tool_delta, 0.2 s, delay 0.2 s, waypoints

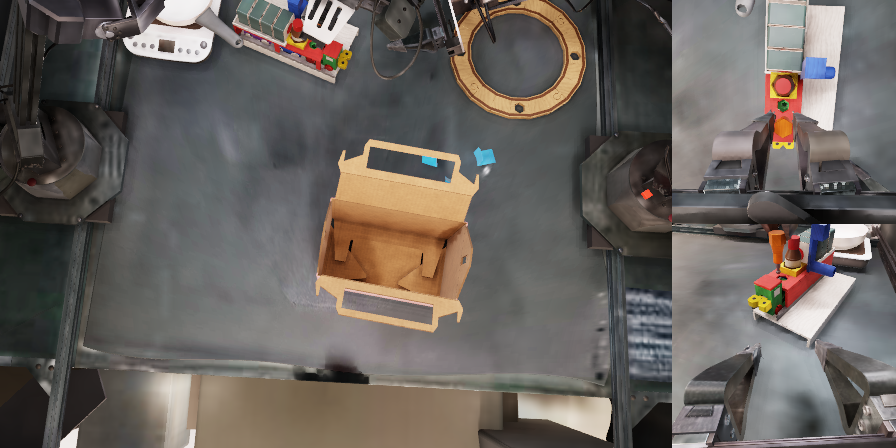R 97 871 505, -93 31 -21, -22 1 98, 49. L -20 805 475, -22 97 5, 37 3 93, 15. Camera 928, 1 98 20, 100 -1 0

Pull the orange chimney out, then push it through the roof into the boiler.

R499500499499501500501 L499499511500501499485
